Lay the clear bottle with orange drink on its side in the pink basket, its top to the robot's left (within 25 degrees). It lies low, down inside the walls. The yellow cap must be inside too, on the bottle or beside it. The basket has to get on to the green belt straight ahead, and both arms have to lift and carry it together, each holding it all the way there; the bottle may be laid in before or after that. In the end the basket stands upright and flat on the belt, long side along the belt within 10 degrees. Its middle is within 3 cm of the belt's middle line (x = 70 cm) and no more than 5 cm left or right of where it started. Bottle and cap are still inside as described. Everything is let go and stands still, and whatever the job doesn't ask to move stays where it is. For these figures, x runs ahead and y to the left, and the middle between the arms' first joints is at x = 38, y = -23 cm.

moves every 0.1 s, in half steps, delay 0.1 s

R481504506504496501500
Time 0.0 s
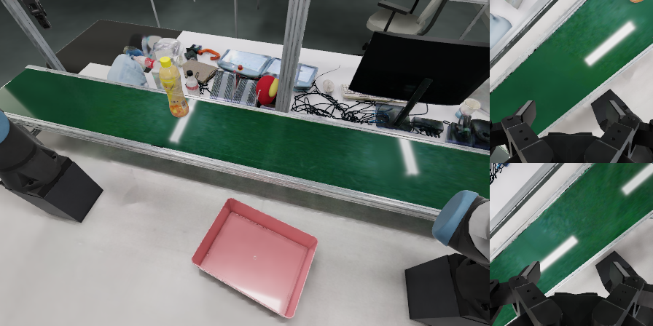C555 R662580350499600500555500417085 L358583430500600498556499417085

R459510511508490499500
R423518521515482499500
R399524527516476499500
R377528534521472499500
R368530535523470501500
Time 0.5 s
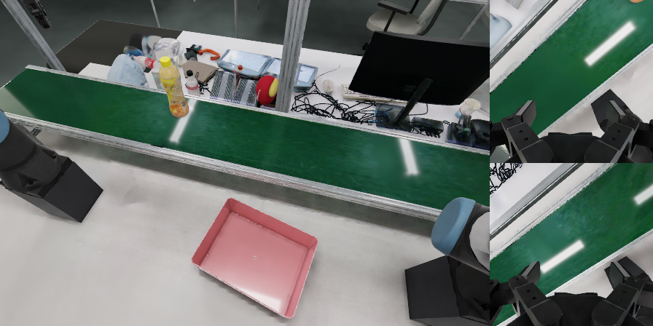C555 R651582353500600508563506423085 L358583430500600498556499417085

R363532537525468500500
R362534535523468501500
R361534538523468499500
R362534535523468501500
R363534537525468500500
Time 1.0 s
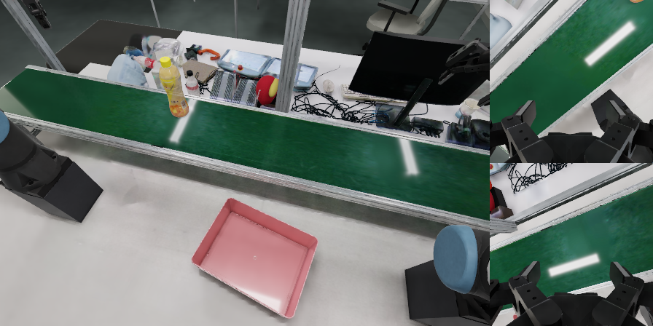C555 R620588362496596526580519443085 L358583430500600498556499417085

R362534535523468501500
R362536535523468499500
R362536535523468499500
R364536534523468499500
R364536534523468499500
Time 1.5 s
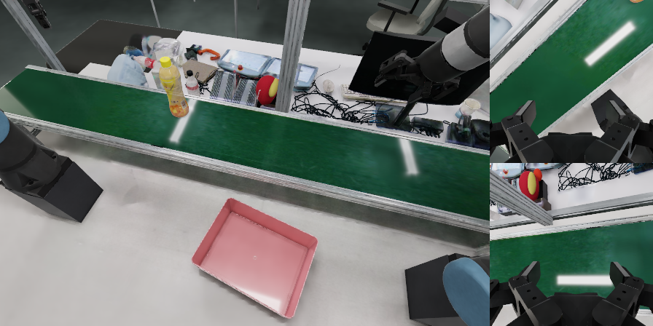C555 R586595373486588545592528473085 L358583430500600498556499417085

R363536533523468499500
R364534534525468498500
R364532534523468499500
R365534536525468498500
R363534537523468499500
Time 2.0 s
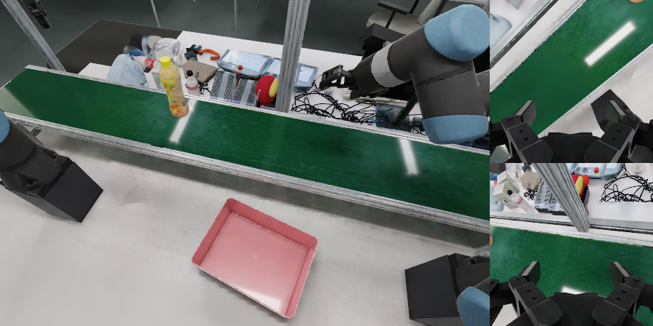C555 R555602381474579556595530502085 L358583430500600498556499417085

R363534537525468498500
R362532535523468499500
R364532534525468498500
R364532534525468498500
R364532534525468498500
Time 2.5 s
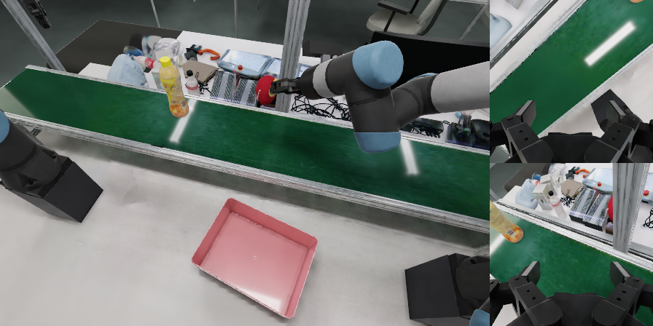C555 R524609390460567562591526531085 L358583430500600498556499417085

R362534535525468498500
R362534535525468498500
R362534535525468498500
R364534534523468499500
R364534534523468499500
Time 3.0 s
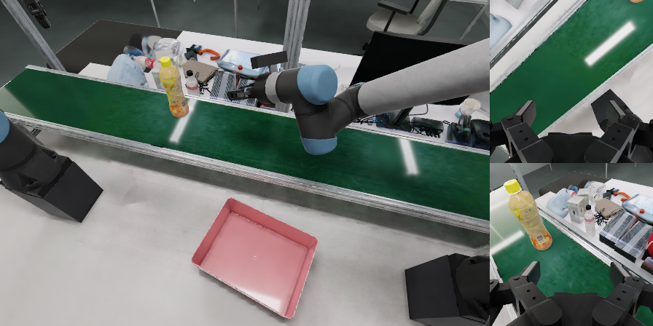C555 R493615399444555562580516557085 L358583430500600498556499417085

R363534533525468498500
R371532530523468499500
R378532528521470499500
R406526523516478499500
R427522516512484498500
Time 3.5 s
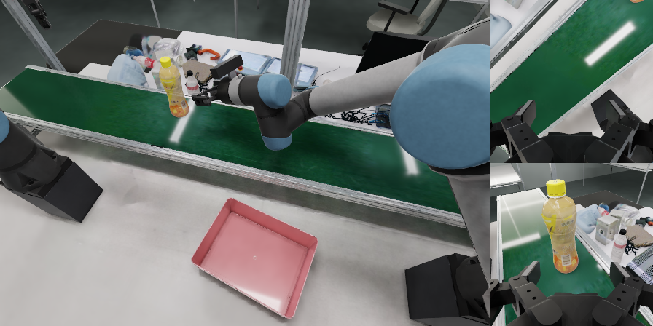C555 R464621406430544556564504577085 L358583430500600498556499417085

R464514506506492498500
R485512499
R499510496
R499508496
R499508496
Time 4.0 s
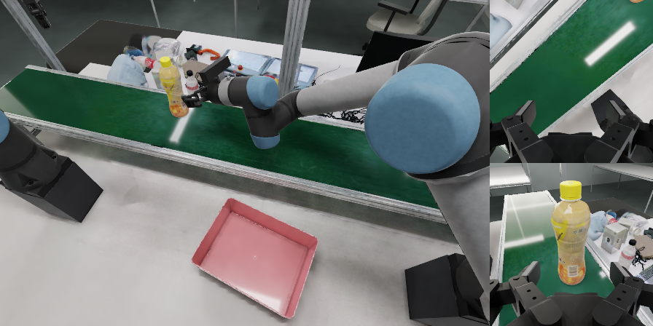C555 R457622408427542555560500580085 L358583430500600498556499417085

R499508496
R499506498
R499504498
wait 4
R488508508
R477514518
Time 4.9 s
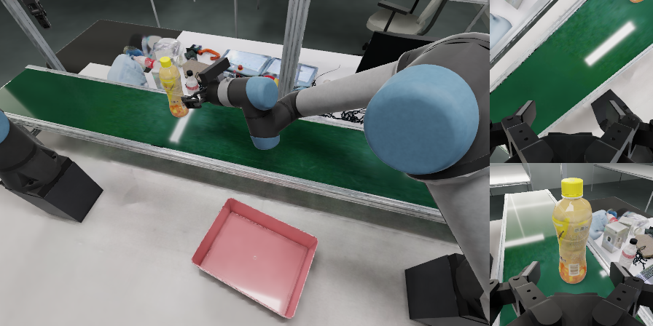C555 R457623408428542554560500580085 L358583430500600498556499417085

R454524532
R442528540
R433530545
R433530547
R442526540
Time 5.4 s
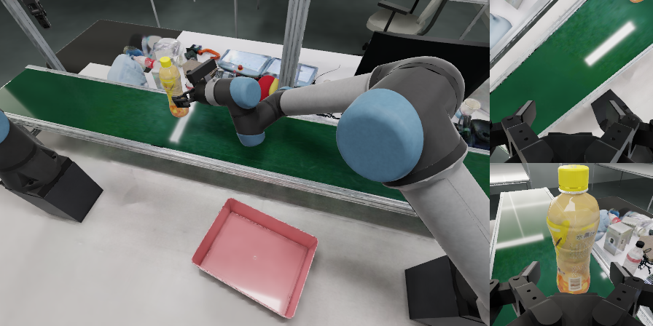C555 R446629416428543554560500580085 L358583430500600498556499417085

R452522533
R466516524
R469512521
R483506512
R491500505
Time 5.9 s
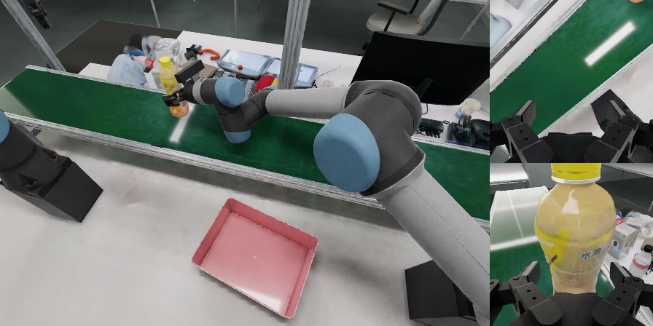C555 R437634422428543554560500580085 L358583430500600498556499417085

hold
R499494503
R501496502
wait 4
R500496500500500500460 L512504492
R500496500500500500460 L525508486499496498500
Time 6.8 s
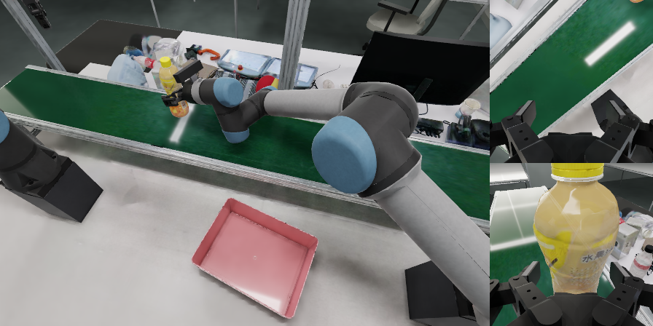C555 R436634422428543554560500580084 L358583430500600498556499417085

R500498500500500500460 L546514472497494497500
R500498500500500500460 L556518467496492495500
R500498500500500500460 L575524454496490495500
R500498500500500500460 L584528447496488493500
R500476500500500500460 L589532439496488493500
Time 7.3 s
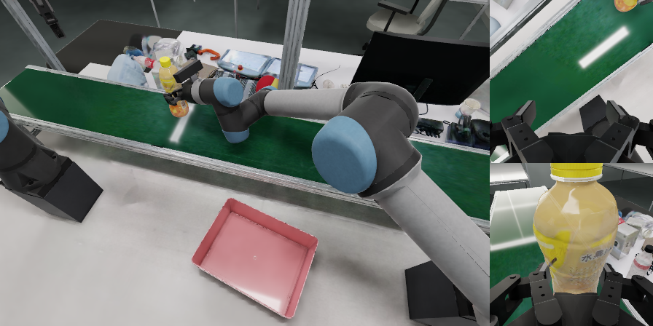C555 R436634422428543554560500580054 L370587422502600496561495421085

R500454500 L587534438495488491500
R512426479496500495490 L586536436496488493500
R527416460492498488490 L586536436495488491500
R551444418485496473490 L583538433496488493500
R567480391480496466490 L582540431495488491500
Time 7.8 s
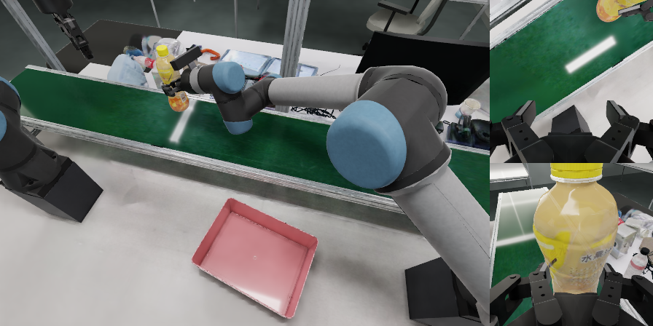C555 R439622418430548552560500580054 L389595408509599492568489427085

R577508371477496461490 L579542427496488493500
R577510371477496461490 L577542428495488491500
R577512371476496459490 L572544426494486494500
R577514371476496459490 L572546424494486494500
R577514371477496461490 L569548422494488494500
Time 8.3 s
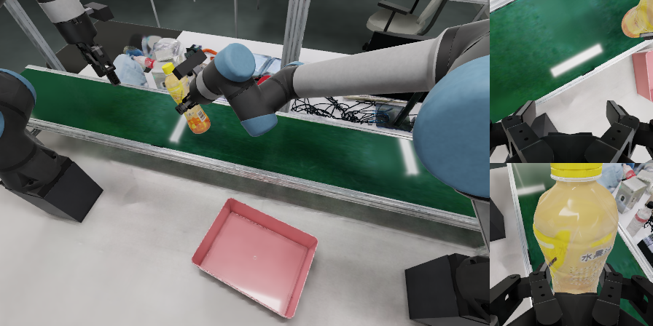C555 R456623390447576539557497582054 L407605392515598490574482435085

R577516371477494461490 L567550421496488493500
R579522371477494461490 L562552420496488493500
R578528373475494462490 L560552419496486493500
R577536376475496464490 L557554418494488494500
R577542376477496463490 L555554419494486494500
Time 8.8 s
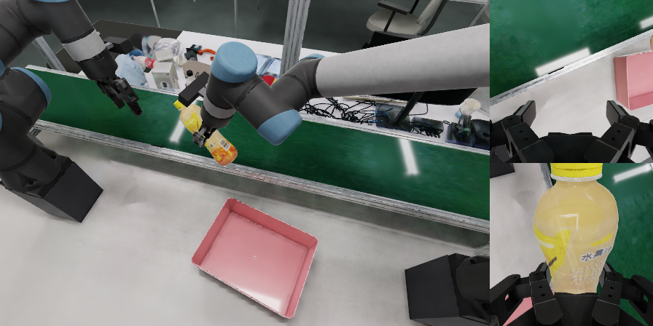C555 R474628362472594521553497585054 L421616374522597488579475444085

R576552378477496463490 L552556415494488494500
R574558379477496463490 L550556416496486493500
R571566384478496465490 L546558415496488493500
R570570386480496465490 L543560414496488493500
R569580391480496466490 L541560413496488493500
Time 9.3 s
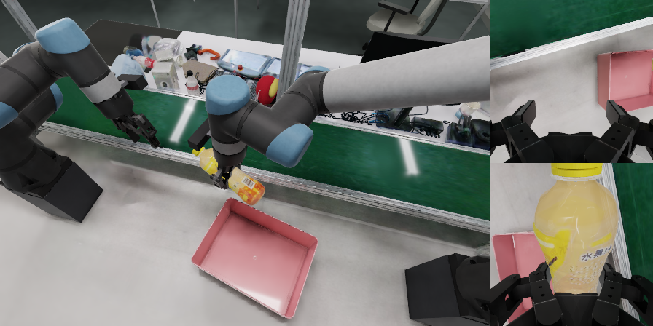C555 R491641335500600503550497587054 L433629355529595486582468453085

R566586394480496466490 L540560411496488493500
R565594396479496469490 L537560414496488493500
R564596399479496469490 L535560415496488493500
R561594404482498470490 L532554424496488495500
R558588409482498472490 L528548432496490495500
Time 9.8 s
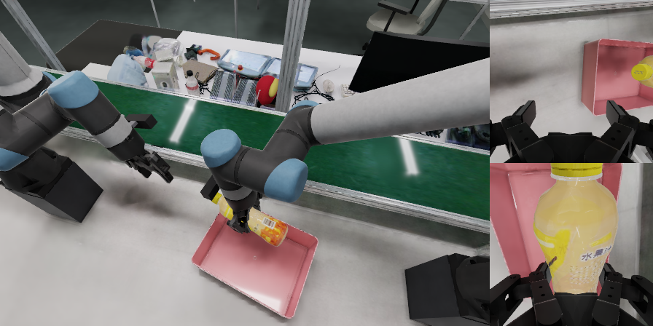C555 R506660312524596488547499588054 L441642335535593485585462462085

R546570428486498477490 L521536449497494497500
R538554443488498483490 L516526459497496497500
R520530470495498491490 L510512478
R510516484 L507504489
R503506495 L504500499
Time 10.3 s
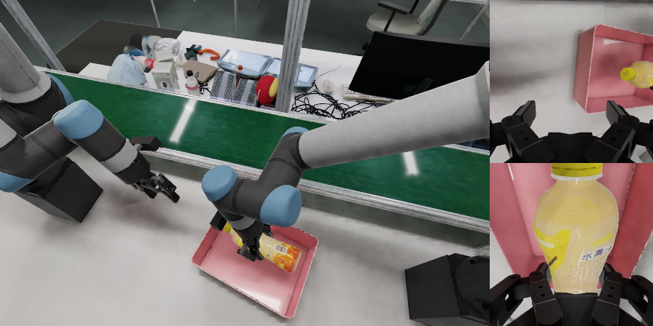C555 R514671299537591481546500589054 L445649326538591485585460467085

R503506497
R503506497
R501504497
hold
hold
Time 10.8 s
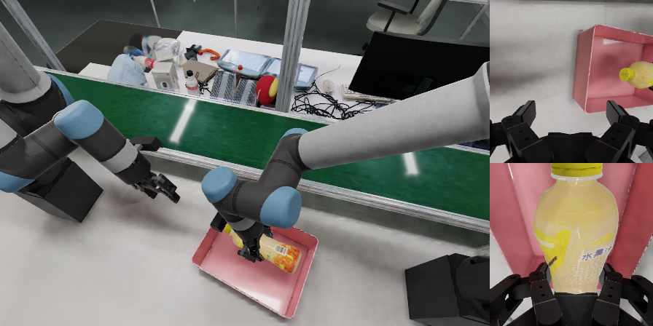C555 R514672299538591481545500589054 L445649326538591485585459467085

hold
R500520500
R498538501
R496568501
R492584503
R492598503
R492598503500498500490
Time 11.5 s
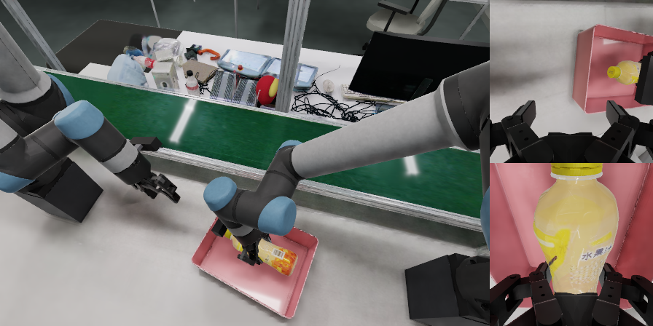C555 R513685299538591481545500589054 L445649326538591485585459467085

R494584502
R494568502
R496546501
R496534501
R496516501
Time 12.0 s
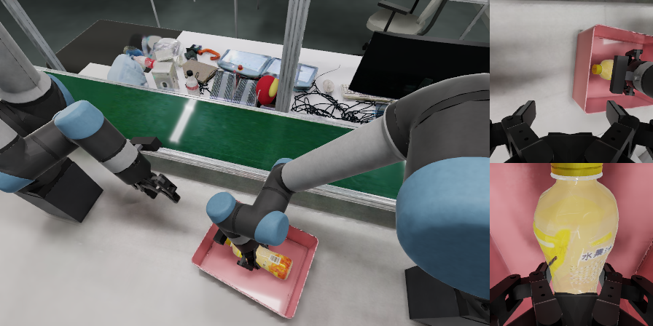C555 R513700299538590481545500589054 L445649326538591485585459467085

R497508503
hold
hold
R497498503
hold
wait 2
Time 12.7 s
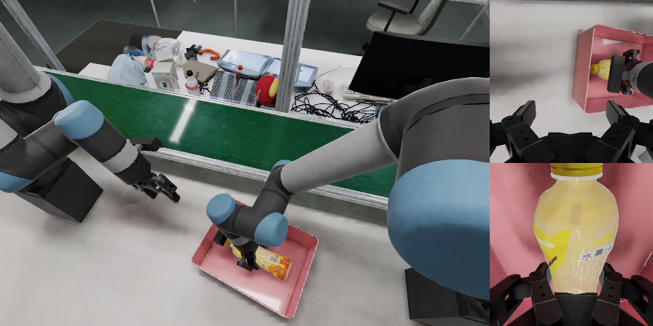C555 R513703299538591481545500589054 L445649326538591485585459467085

R500500500500500500516 L500498500500500500460
R500498500500500500516 L500498500500500500460
R500500500500500500516 L500498500500500500460
R500500500500500500510 L500500500500500500475
R500478500 L500500500500500500490
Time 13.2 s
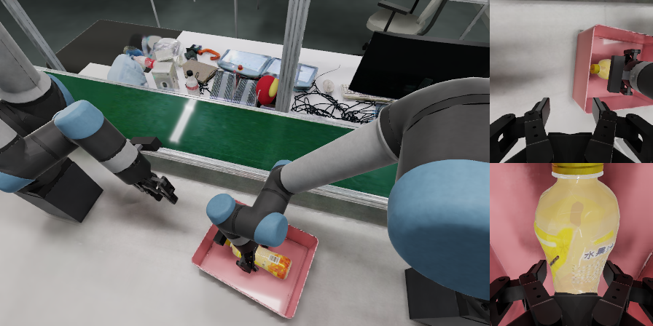C555 R513703299538591481545500590069 L445649326538591485585459467047

R500458500
R506422498503508501500
R511402494505516503500
R527404487510538505500
R537424479515554508500
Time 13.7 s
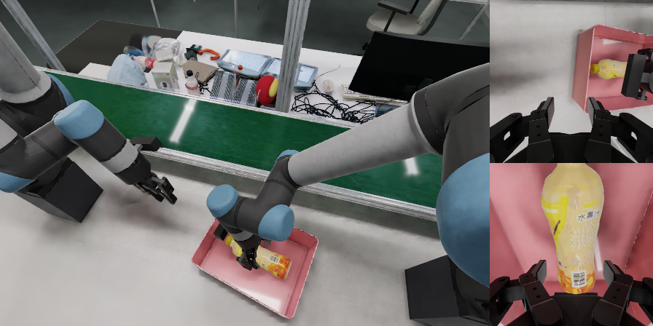C555 R514689298536591480550499586070 L445649326538591485585459467042

R549442475518564509500 L508506497501500504500
R547444476518564509500 L516514497504500505500
R547452476518564509500 L527524493505502509500
R545456477518566511500 L531532492506504511500
R547468476520566510500 L543540490506504517500
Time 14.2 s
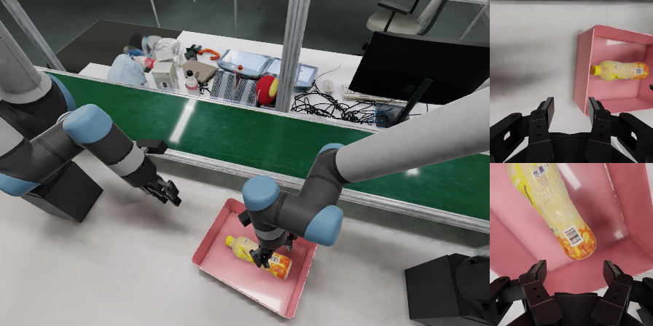C555 R524676293520596480585494552070 L449652325535593487586463465042

R547472478518566511500 L549548488506504519500
R547484476518566509500 L556554486509506522500
R547488478518566509500 L558558485509508522500
R547496476518566509500 L558556485509506522500
R547498478518564509500 L555554488509506520500
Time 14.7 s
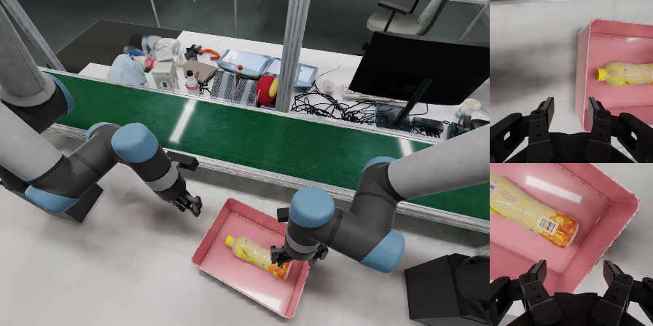C555 R535672288504599488600496502070 L461662322520598492589479460042

R543502477518560509500 L545548489508504518500
R542502480517556507500 L539542491506504517500
R532500483513544506500 L529532492504502513500
R525498487510534505500 L523526492503504509500
R512498492505516503500 L509516497502502506500
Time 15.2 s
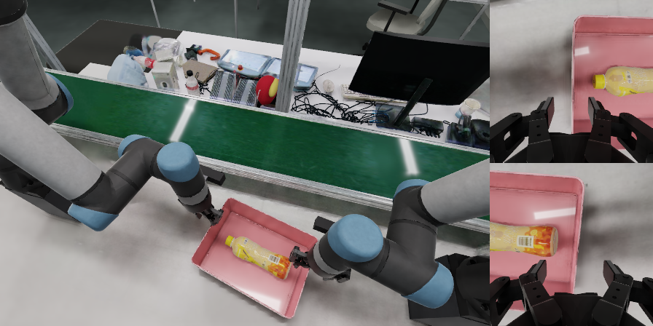C555 R543673284496600500592504462070 L470670320508600496590491456042

R506498494503506501500 L502510499
L498504501
L497504499
L497504499
L498504501
hold
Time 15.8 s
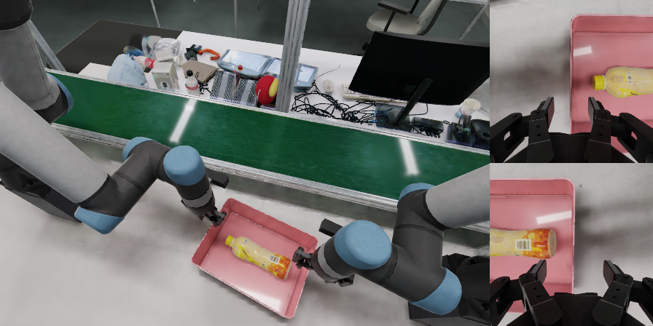C555 R545672283495600503590506456070 L472672319505600497589494456042

hold
hold
hold
R497516499500502500460 L499516498
R496532495500502500460 L499532496
R494554496500502500460 L500552494
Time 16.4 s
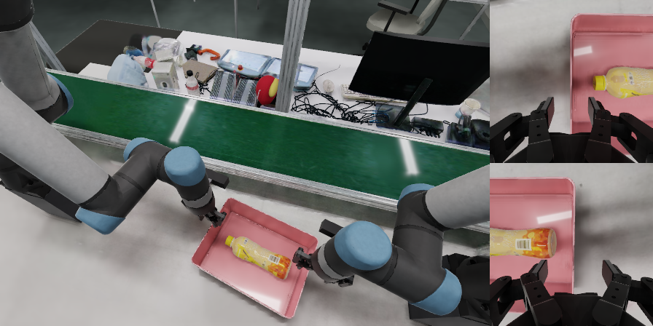C555 R545674283495600503589506455059 L472674319505600497589494456042

R494564496500502500469 L500562494
R496562499500502500484 L501560496
R496556499500502500494 L501552497
R496544501 L503540497
R496540501 L503536497
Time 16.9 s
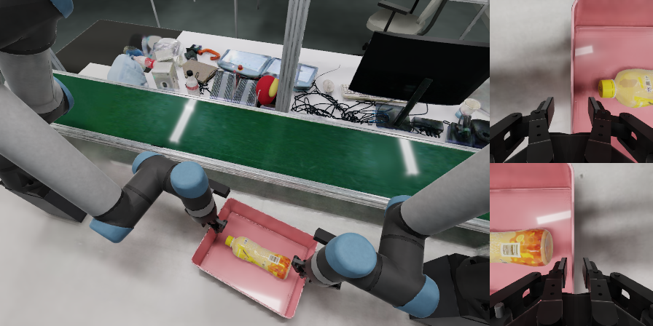C555 R544686282494600503589507454021 L472686319505600497589494456042

R499524503 L501520497
R501512502 L502510499
L502500499
hold
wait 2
R500502500499500498479 L499498498500500500460
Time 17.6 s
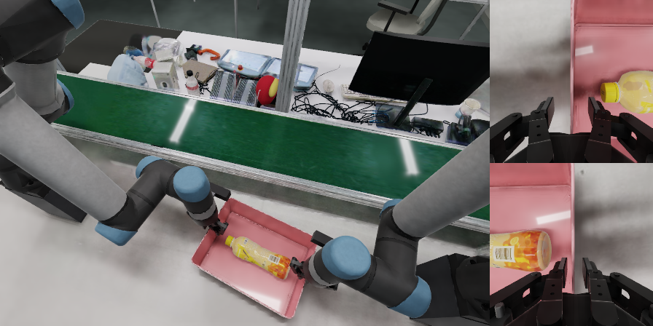C555 R543690282494600503589506454020 L472690319505600497589494456042

R500500500500500500479 L499498498500500500460
R500500500500500500482 L500498500500500500460
L500498500500500500475
L500498500500500500491
hold
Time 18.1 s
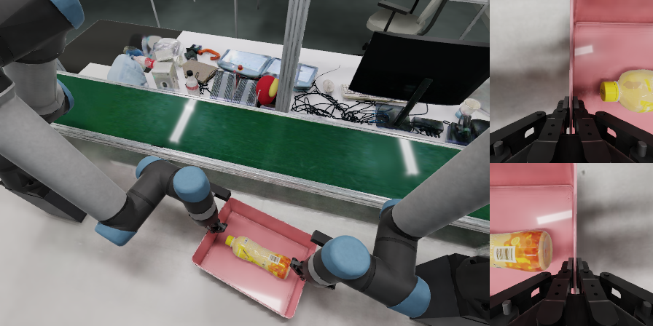C555 R543690283494600503589507454004 L472690318505600497589494456003

R503482501499498498497 L497482499
R505464503499496498497 L497464497500496500500
R507432508500492500497 L494432494500492500497
R508416510500490500497 L492414490500490500497
R509390514500488500497 L492390488502490499497
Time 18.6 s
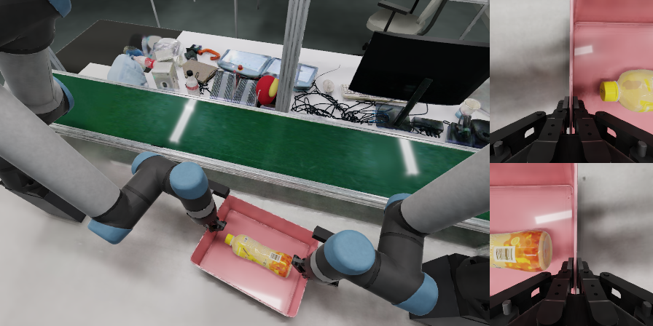C555 R544682284495600503590506457004 L472682317505600497591494458003

R509380516500488500497 L492380488502488499497
R510370524500488500497 L494372494500486500497
R511372526500488500497 L494372496501486502497
R513372534500488500497 L497372505501488502497
R514374537500488500497 L499374509500488500497
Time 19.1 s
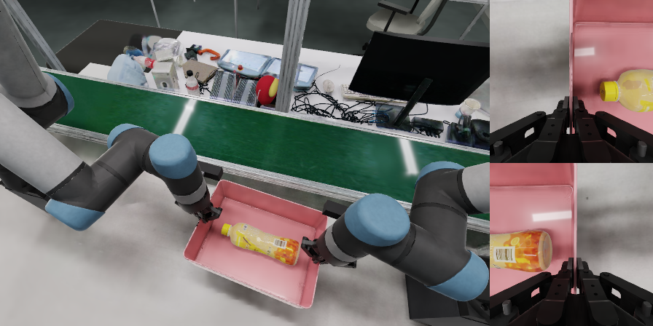C555 R545654289495600502594506466004 L471655315506600498594494467003

R515388546500490500497 L502388520500490500497
R515400546500490500497 L504402524500490500497
R513428540500494500497 L504426526501494502497
R511442532500496500497 L504442524500494500497
R506472519 L501472515
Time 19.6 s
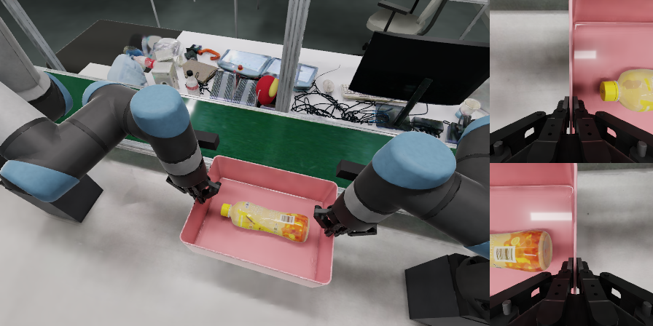C555 R548632298494600502596506473004 L472632319506600498596494474003

R505486509 L501488508
R502500499
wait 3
R506500517 L502500518
R511500534 L507500535
R519502563 L515502565
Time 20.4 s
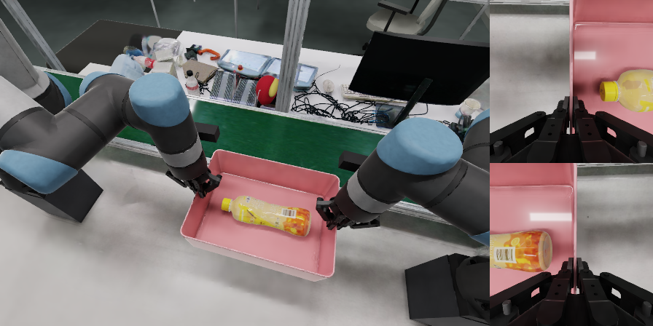C555 R549629301494600502596506473004 L472629322506600498597494475003

R524502578 L520502580
R529502600 L526504603
R531502612 L529504613
R533504620 L530504623
R534504622 L530504623
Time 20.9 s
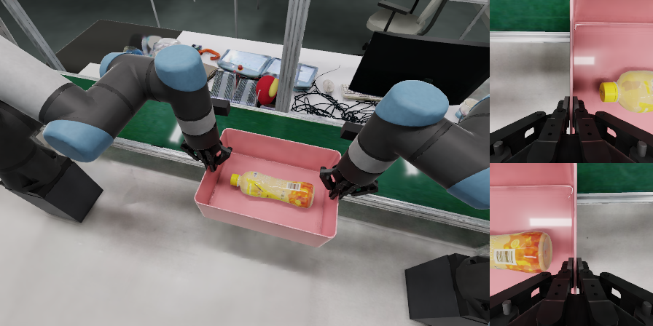C555 R554629319494600502596506473004 L477629339506600498597493475003

R534502622 L532504622
R534502622 L532506622
R533502620 L532506622
R533502620 L532504622
R533502620 L531504620
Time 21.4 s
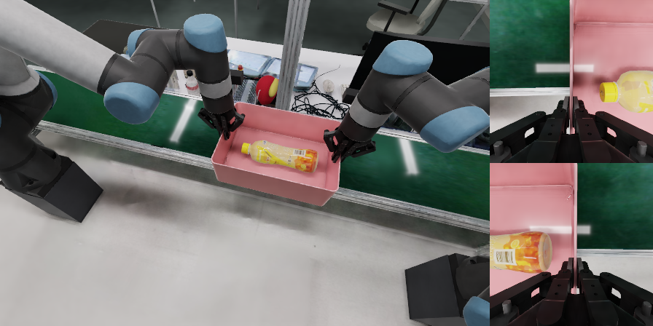C555 R562630349494600502596506473004 L485630370506600498597494475003

R533502618 L531504618
R526516599 L526518599
R522528579 L520530580
R513538546 L511540547
R506536525 L506540525
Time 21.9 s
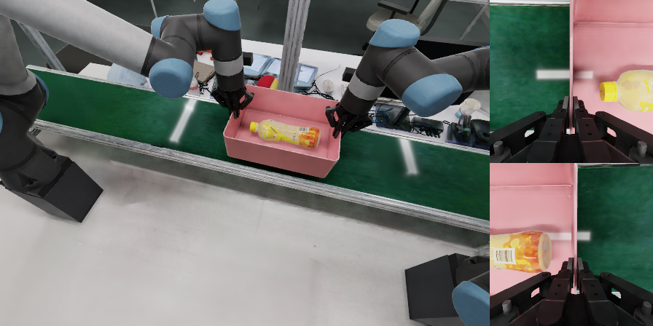C555 R567632370494600502596506473004 L491632391506600498597494475003

R503534508 L503536508
R501530504 L501532504
R501518502 L501520502
R500508500 L501512502
L501504502
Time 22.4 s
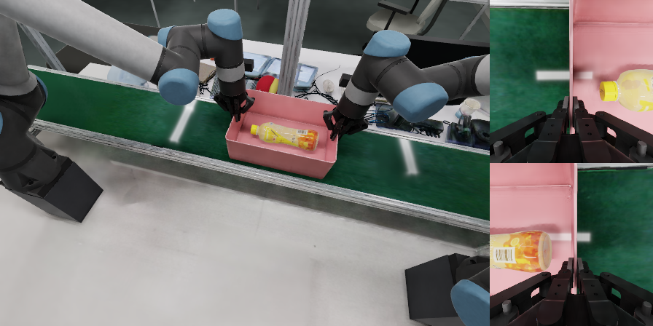C555 R568639373494600502596506473004 L491639394506600498597494475003

L501504502
hold
hold
R501500502500500500530 L500500500500500500531
R501500502500500500530 L500500500500500500531
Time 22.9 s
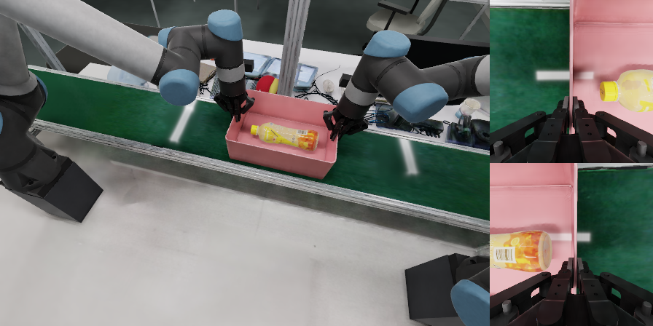C555 R568639373494600502596506473004 L491639394506600498597494475003

R500500500500500500530 L500500500500500500531
R500502500500500500517 L500500500500500500518
R502482499500500500505 L498480501500500500505
R502460499 L498460501
R506426498 L494426502
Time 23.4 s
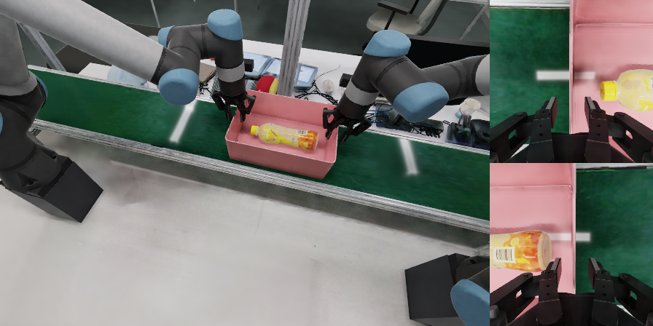C555 R569638373494600502596506473034 L491638394506600498597494475034

R510406499 L491406503
R522396497 L479392507
R532396494 L469394508
R534416493 L469412508
R527432493 L473430507
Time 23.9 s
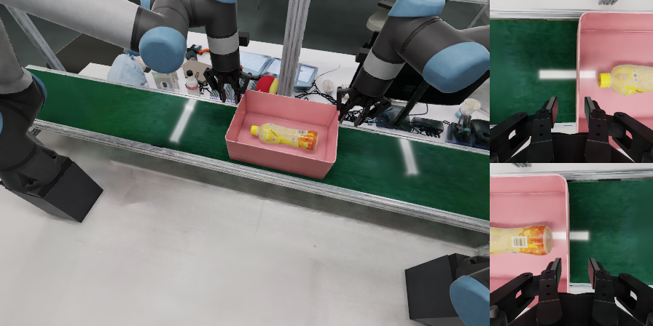C555 R573618372494600501596506473034 L487619395505600498597495475034

R516466497 L487460504
R506482500 L494478502
R501496502 L502492499
R498496501 L500494500
R498496501 L499494498
R498496501 L500494500
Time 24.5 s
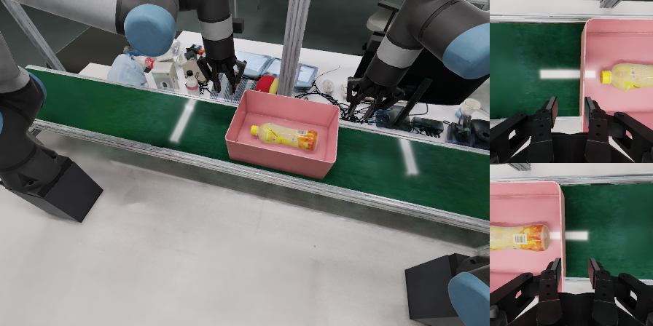C555 R576612371494600502596506473034 L484612396506600498597494475034

hold
hold
hold
hold
hold
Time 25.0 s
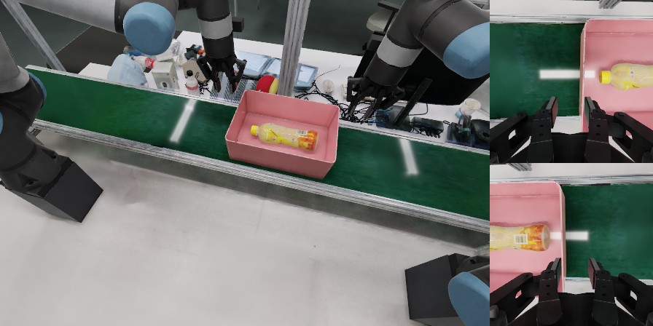C555 R576612371494600502596506473034 L484612396506600498597494475034

hold
hold
hold
hold
hold
